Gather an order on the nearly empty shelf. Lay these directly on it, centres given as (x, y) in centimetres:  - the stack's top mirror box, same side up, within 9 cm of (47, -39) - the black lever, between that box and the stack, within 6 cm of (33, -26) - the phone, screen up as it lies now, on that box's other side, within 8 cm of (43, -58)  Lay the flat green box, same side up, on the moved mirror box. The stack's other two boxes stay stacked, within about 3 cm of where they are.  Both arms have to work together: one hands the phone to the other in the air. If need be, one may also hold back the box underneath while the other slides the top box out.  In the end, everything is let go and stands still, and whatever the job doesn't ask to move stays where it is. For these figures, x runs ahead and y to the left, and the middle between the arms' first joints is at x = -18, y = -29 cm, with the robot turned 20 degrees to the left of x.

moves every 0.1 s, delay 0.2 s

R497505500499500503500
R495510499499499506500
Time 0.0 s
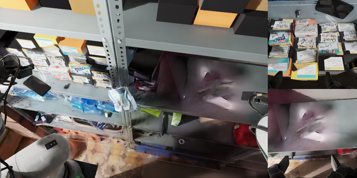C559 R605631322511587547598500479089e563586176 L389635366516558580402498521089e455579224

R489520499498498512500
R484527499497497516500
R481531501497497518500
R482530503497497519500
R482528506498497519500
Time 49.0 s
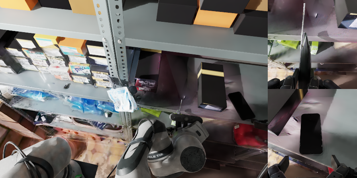C559 R645689329488582556598500521089e583558238 L553699320513585552598495483028e466584228

L505493519499499501490
L503496525498498501490
L505493538498498501490
L506495525
L505498520499499501490
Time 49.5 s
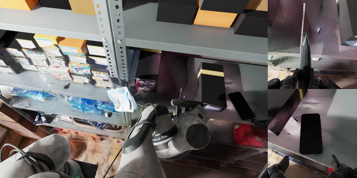C559 R645689329488582556598500521089e583558238 L555695335509586550599497487028e471582237

L503500524499498502490
L503498540498497502490
L504498528
L505500521498500501490
L504501523498499501490
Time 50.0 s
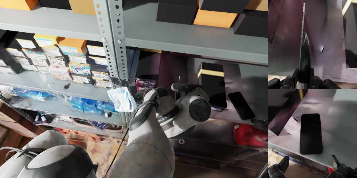C559 R645689329488582556598500521089e583558238 L555694350506588548599499490028e477583247

L502500535
L502500527499499501490
L504505513
L504508510499499501490e507505512
L502508516e508506516
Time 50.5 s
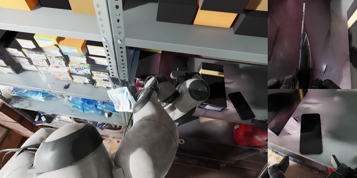C559 R645689329488582556598500521089e583558238 L556695360504589546600500491028e481584256

L502505515
L503502505
L503505500
L502507501
L502508502
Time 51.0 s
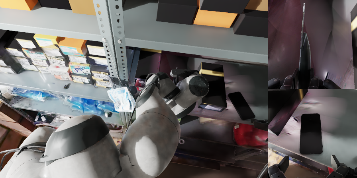C559 R645689329488582556598500521089e583558238 L556698365503589545600500492028e483586260

L502507502
L502505502
L502505501
L502504501
L502502501
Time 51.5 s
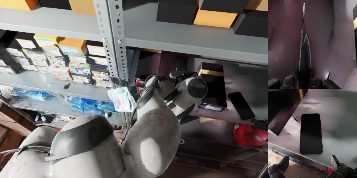C559 R645689329488582556598500521089e583558238 L556701365503589545600500492028e484588261

L502500501
L502500501
L502500500
hold
hold
hold
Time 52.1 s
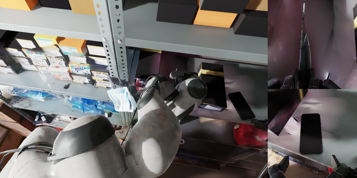C559 R645689329488582556598500521089e583558238 L556702365503589545600500492028e485588261

hold
L500500500499500500514
L500500500499500500514
L500499500500500500514
L500499499500500500507
L500494495499501499500
L498488493497502498500
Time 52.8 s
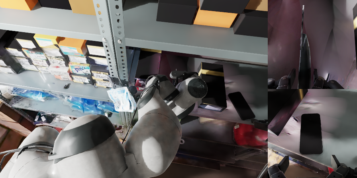C559 R645689329488582556598500521089e583558238 L557702365503589545600500492042e483587261

L499480483495504497500
L499477475494505496500
L500483476495504496500
R495503498498499500500 L499488475495504496500
R490505497496498500500 L500489473494505495500
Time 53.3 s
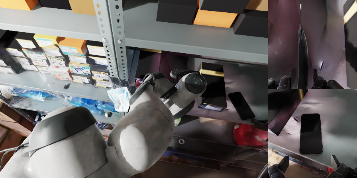C559 R645689329488582556598500521089e583558238 L557693356511592537599493486041e475578262

R487507496496498500500 L502487466493506494500
R480509494493497499500 L500487466493506494500
R472514491490496499500 L499490467493506494500
R467515491489496498500 L500490466492506493500
R469515491490496498500 L498489467492506493500
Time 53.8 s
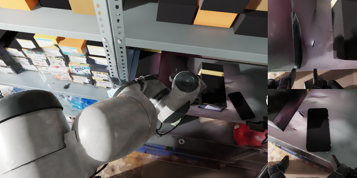C559 R636694326486588546597502526089e581557238 L558687341523594525596482478041e462568265

R470515490490496498500 L496490469494506494500
R469516491489496498500 L496490466494506494500
R479510494492497498500 L497494477496504496500
R480510494493497497476 L493493480496504496500
R476512494492496497476 L492493475496504496500
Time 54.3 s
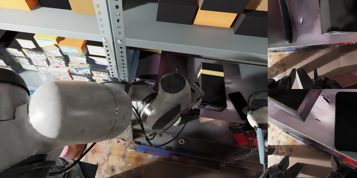C559 R621701323486595529594504533089e578557239 L556682325535593510591469472041e446561272

R467517493490496496479 L490490466495505494500
R478512496493497497489 L491494479497503496500
R480511497494497497500 L488493483498502498500
R476512497493496496500 L485492479498503498500
R466516497490495494500 L480488473497504497500e460498511
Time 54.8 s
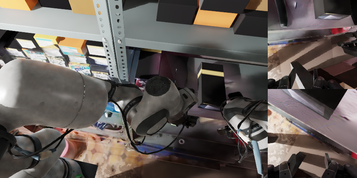C559 R609707320489598516592504538065e576557243 L552679313541591502587462468041e432559280

R478511498494497496500 L483492484498502497500e472499504
R481509499495497496500 L483491490500501499500
R477510499495495495500 L480487489501502500500
R464514499493494493500 L471482487
R477510500496497496500 L477488493
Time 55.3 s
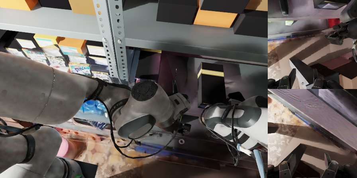C559 R595714319496600503589502546065e574558248 L544673304544590498584458465041e417559283

R482508500498497496500 L479489496502501501500
R478509501498495495500 L476486498503501502500
R465512501497494493500 L467478498503500503500
R479507501498497495500 L476486500
R486505503499497495500 L480489501503499502500
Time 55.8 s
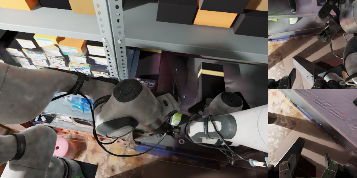C559 R580719319506600497584497554065e573559254 L530664301542591499584461463041e399562280

R482507502499494494500 L479488502505499502500
R469511502500493493500 L468479504506499503500
R482507501500497496500 L476485503503499502500
R488505503501497496500 L479489504503499502500
R484506504502494495500 L478489505505499503500
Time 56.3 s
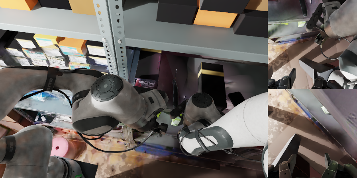C559 R569723320515599497579490561065e573560261 L518656303539592505586466461041e381568274

R474510504503493493500 L467480508507498503500
R484507503501496495500 L476486505504498502500
R489507506503496495500 L480490506504498502500e483513483
R486509507505494494500 L479490509505498503500
R478513506506493493500 L469481513508498503500
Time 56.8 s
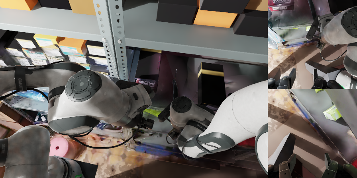C559 R561725323523597502571481568065e573563268 L507651305535593513588472461041e368577267

R487508505503496495500 L477487508505499502500
R491507508505496496500 L480491508504499502500
R490510508507494495500 L479490513505498503500
R483516509509493493500 L470482518508497503500
R489511507505496496500 L479488510505499501500
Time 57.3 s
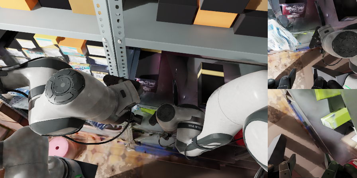C559 R553730325531594515561468573065e571567276 L496644311530592523590480461041e361584260

R493509509505495497500 L482492510504499502500
R494509510507494496500 L479491514505498503500
R487515511510493495500 L470483520508497503500
R490511507506495497500 L480489512505499501500
R495509509506495497500 L482492511504499501500
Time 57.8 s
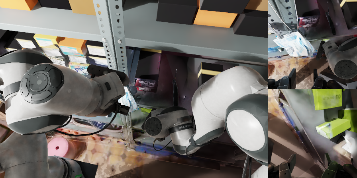C559 R547737330536588530550454574065e567572285 L483637318526590534592488462041e356592253

R497509512508494497500 L480491515505498502500
R490515513511493496500 L470484521508497503500e497516478
R493512507507496498500 L479490513505498502500e498512482
R496509510507495498500 L482492512504498502500
R497510513509493497500 L480490514505499502500
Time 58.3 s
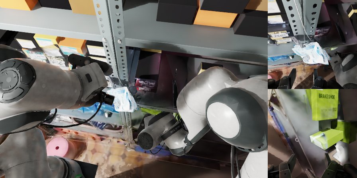C559 R543743334537581545540443571065e561580293 L472631326522587544593494465041e353600245

R494515512510492497500 L474485518507498502500
R492520513512491497500 L477489514505498502500
R494518519514489497500 L484494511504499502500
R496521519516488498500 L493497506
R495522517515488498500 L497498503
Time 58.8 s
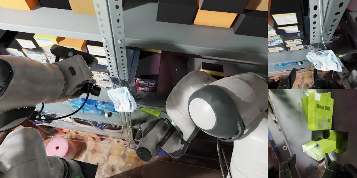C559 R540749342533569565525428564065e554590300 L462626332517584552594501467041e353605240

R497519517515487499500
R498517517515487499500
R501517515515486499500
R502518514514486499500
R503516513514486500500
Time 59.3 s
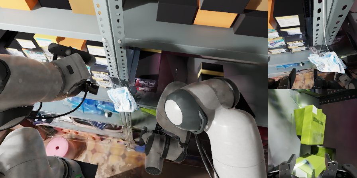C559 R539759350516547587509412547065e545609308 L462626333518583552594501467041e353605239

R504514513514486500500
R506513509512486500500e469541494
R506511506510487501500e465537488
R502505504508490501500
R502504502506492501500
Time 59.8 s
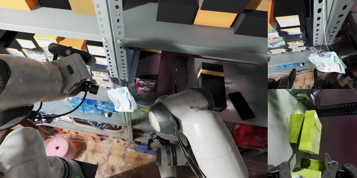C559 R542766355493527596499404527065e535629309 L462626333518583552594501467041e353605239

R509504503505494500500e483523490
R509504504505494500500e478524485
R501504501505493500500
R498503498503495501500
R507502502503497501500e486518487
